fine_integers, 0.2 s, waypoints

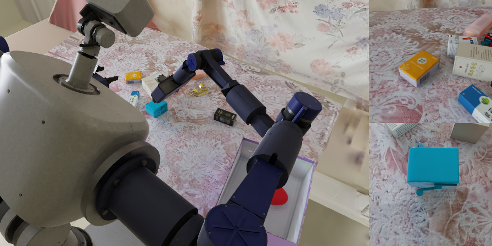R 440 162 142, 3 54 -84, 100 -5 0, 81. L 385 426 134, 95 0 -32, 0 -100 0, 82. Camera -126 -449 946, 48 43 -76, 66 -75 -1
44025,16206,14247,-19507,-18542,-5763,8106,38550,42557,13381,-25500,-21,-18302,8200

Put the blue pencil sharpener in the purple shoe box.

43936,16486,14351,-19550,-18528,-5804,8200,38539,42547,13371,-25505,-31,-18302,8200
